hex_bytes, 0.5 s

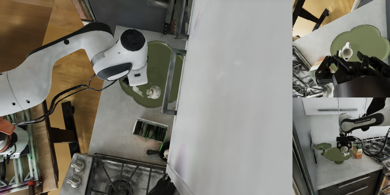R -44 910 266, -2 100 -1, 58 2 82, 76. Camera 1071, 0 98 19, 100 0 0

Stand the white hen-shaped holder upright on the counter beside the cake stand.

7F87FC8A8800800800242
